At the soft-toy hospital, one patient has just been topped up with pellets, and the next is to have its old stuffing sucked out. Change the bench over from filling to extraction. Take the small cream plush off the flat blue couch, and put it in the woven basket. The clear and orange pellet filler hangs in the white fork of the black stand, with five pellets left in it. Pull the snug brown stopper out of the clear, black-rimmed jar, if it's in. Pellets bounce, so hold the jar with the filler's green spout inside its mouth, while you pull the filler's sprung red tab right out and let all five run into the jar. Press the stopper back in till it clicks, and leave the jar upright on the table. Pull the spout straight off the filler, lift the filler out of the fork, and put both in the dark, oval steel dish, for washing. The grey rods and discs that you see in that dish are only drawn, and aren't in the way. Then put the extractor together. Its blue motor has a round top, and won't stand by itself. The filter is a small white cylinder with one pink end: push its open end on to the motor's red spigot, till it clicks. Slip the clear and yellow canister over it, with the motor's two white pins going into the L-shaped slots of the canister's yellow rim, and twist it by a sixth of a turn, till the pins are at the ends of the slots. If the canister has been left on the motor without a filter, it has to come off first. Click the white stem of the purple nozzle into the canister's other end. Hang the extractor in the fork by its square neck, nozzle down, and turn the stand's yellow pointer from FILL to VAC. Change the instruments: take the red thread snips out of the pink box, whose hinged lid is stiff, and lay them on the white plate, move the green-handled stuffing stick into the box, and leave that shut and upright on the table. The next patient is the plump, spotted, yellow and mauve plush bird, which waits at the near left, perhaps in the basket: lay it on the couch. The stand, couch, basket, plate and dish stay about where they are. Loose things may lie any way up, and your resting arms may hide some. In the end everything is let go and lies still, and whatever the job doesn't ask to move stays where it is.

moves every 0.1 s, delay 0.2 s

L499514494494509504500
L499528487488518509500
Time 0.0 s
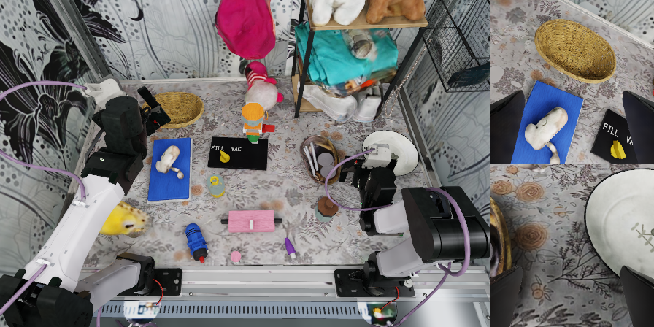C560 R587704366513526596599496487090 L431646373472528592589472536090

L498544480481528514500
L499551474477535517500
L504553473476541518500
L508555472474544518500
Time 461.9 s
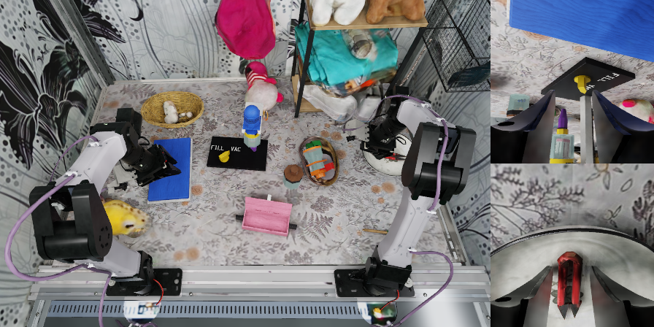C560 R606713379487599511518491598035 L444692355525596511456501590034

R495439474500499504500
R493440456500499503500
R491443445
R487457427498498500522
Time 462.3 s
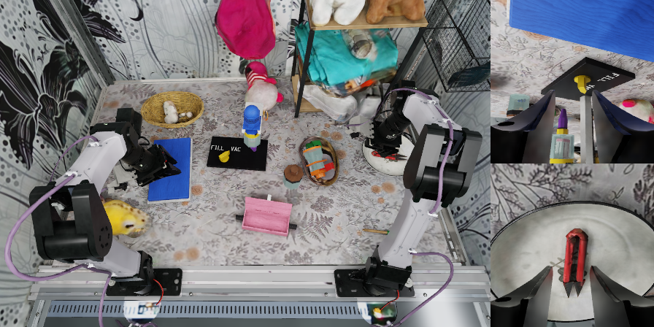C560 R607703376487599510516492598035 L444692355525596511456501590034

R486471416496498499522
R486481412494497497539
R488485412495497495524
R491485415495497494528
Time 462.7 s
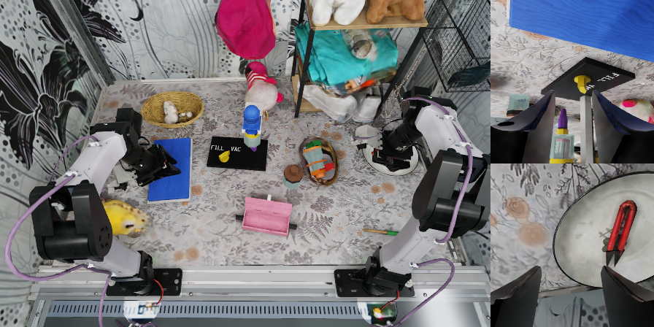C560 R604695354489599509515493599063 L444692355525596511456501590034

R491486416495498494512
R492487420495498494508
R492489423494498495500
R493498434493498496500
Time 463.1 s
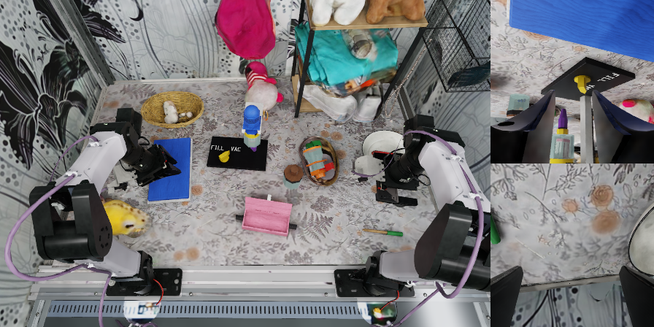C560 R602693334495600508512493599090 L444692355525596511456501590034

R494506444493499498500
R495516461493499499500
R495521475494499501500
R496513486496499501500
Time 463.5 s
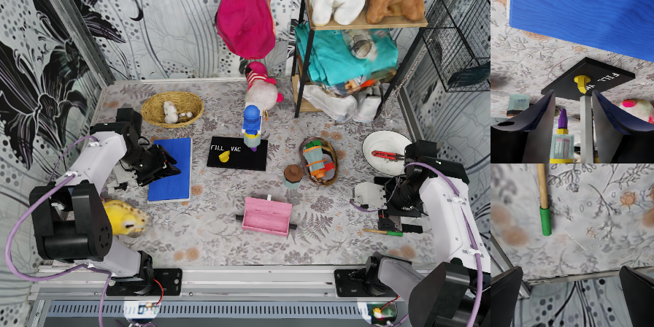C560 R601695316500600505511495599090 L444692355525596511456501590034

R497504494
R498496498
R498495496
R497495495
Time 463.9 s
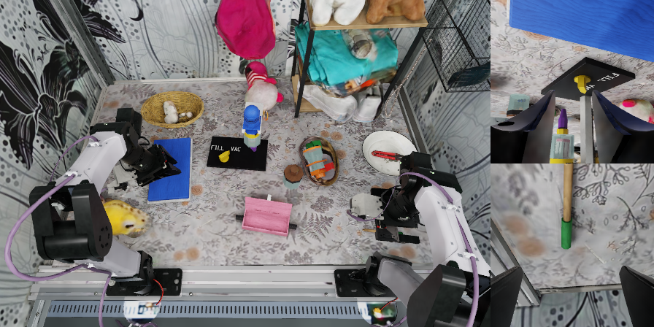C560 R601700313500600502510498599090 L444692355525596511456501590034

R497495494
R497495494
R497495493
R497495493
R497495493
R497495493
R497495493
R497495493
R497495494
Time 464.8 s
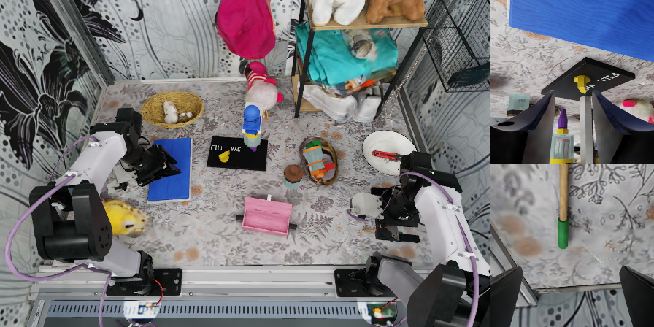C560 R601700314500600503510497600090 L444692355525596511456501590034

R498495496
R499496499
R499496501
R500497502
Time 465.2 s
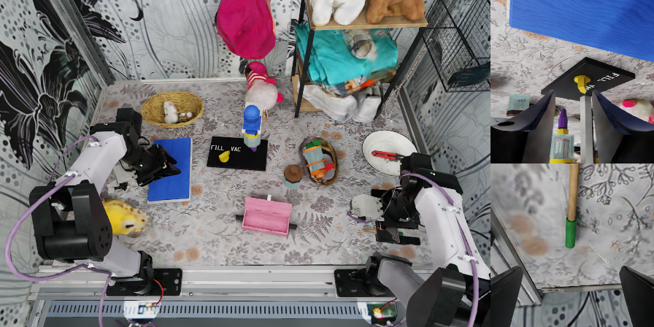C560 R600699312499600501510499600090 L444692355525596511456501590034

R500496502
R500496503
R500497502
R500497503
R500496503
R500496503
R500497503
R500509503501502500460
R500520503501503500460
R500522503501503500460
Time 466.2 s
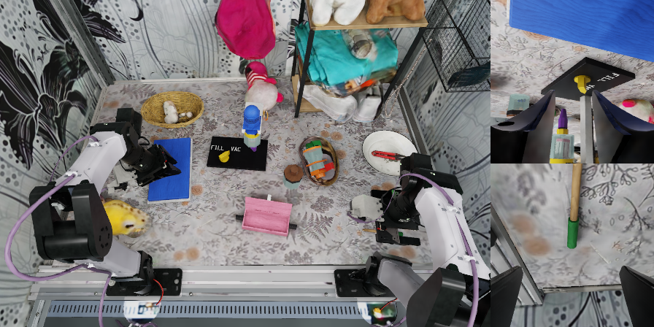C560 R600699312499600500510500600079 L444692355525596511456501590034

R501525504501503500486
R502521508503504499491
R502519508503504499500
R501517506503504499500
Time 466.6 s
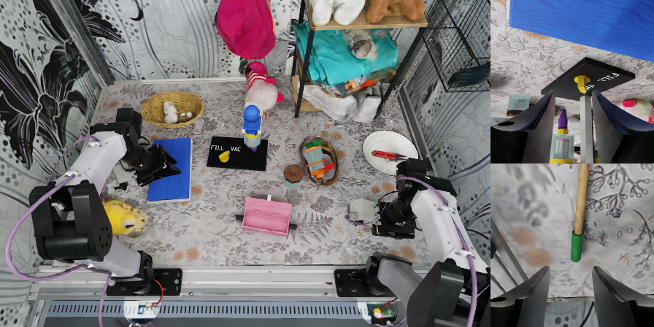C560 R600705311499600499510501599039 L444692355525596511456501590034

R501514507503503499500
R501513506502502499500
R501510505
R500510504
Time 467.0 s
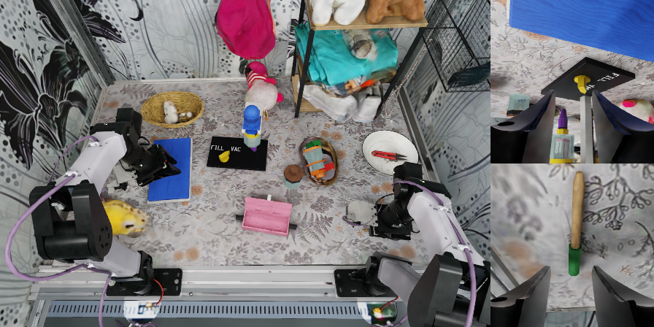C560 R600710312499600500512500599039 L444692355525596511456501590034

R500510503
R500512503
R500511502
R500509503
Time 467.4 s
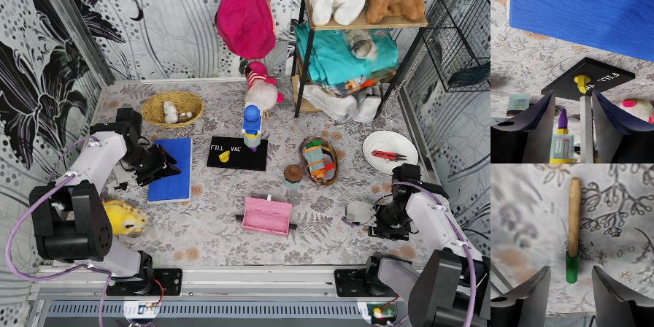C560 R600712312500600501512499599039 L444692355525596511456501590034

R500506503
R500504503
R500503502
R499503501
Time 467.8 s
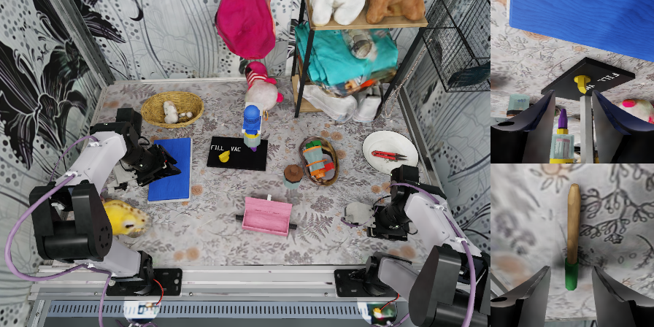C560 R600714312500600501512499599039 L444692355525596511456501590034

R499503501
R499503500
R500503501
R500503501
R500503500
R499503501
R499503501
R499503501
R500503501500502500462
R500503501500502500462
R499503500500502500476
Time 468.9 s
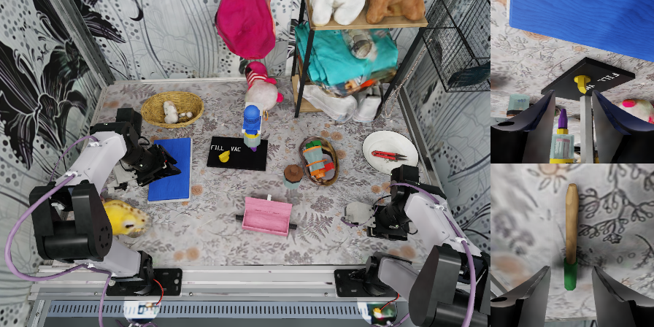C560 R600714312500600501513499599032 L444692355525596511456501590034

R499503500501501500490
R499503500501501500490
R499503500500501500490
R500503500
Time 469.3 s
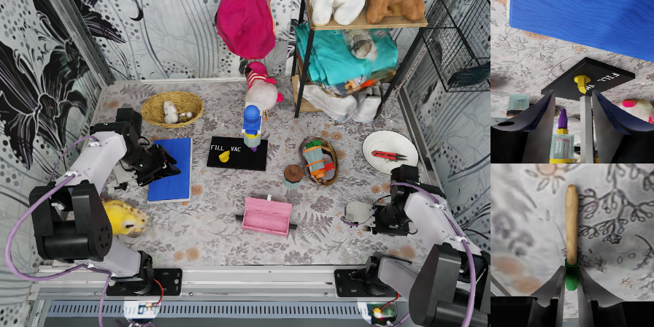C560 R600714312500600501514499599011 L444692355525596511456501590034

R500503500
R500503500
R499502501
R499503501
R499502500
R500502500
R500502500
R499503500
R499503500
R499503500
R499503500
R499503500
R499486500
R498469498
R484461498
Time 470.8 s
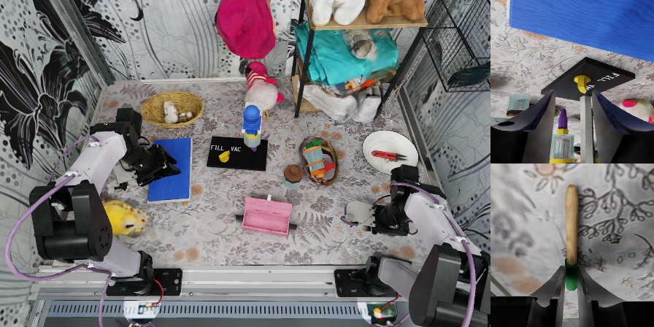C560 R600714312500600501515499599011 L444692355525596511456501590034

R470457499
R456467496
R451478490498503501490
R450482489498507501490
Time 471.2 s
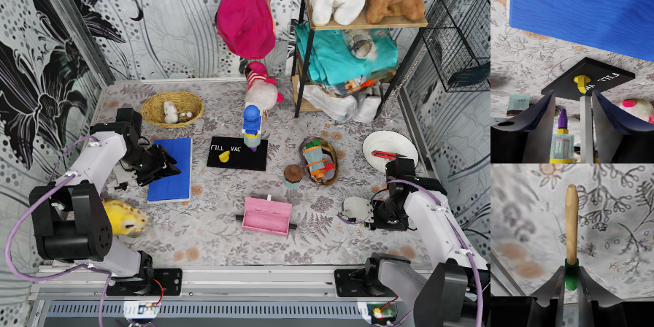C560 R595706314501600503510497599011 L444692355524596511456501590034

R449482491499509501490
R444481494501511501490
R440481495501511501490
R431481494501512501490
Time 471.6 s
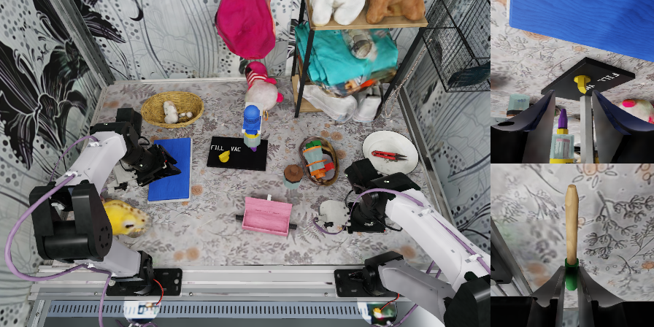C560 R577702311501600500506500600011 L444692355524596511456501590034

R424480495501512501490
R418479495502512502490
R415479496502512502490
R414479497503511503490
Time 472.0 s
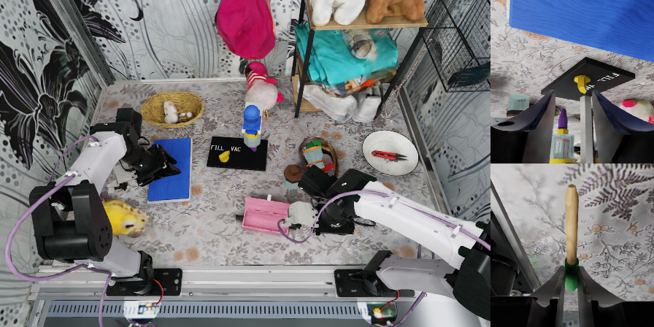C560 R555699308504600498507502600011 L444692355524596511456501590034

R414480498502510504490
R427487511502508503490
R440494523501507502490
R459502532501505501490
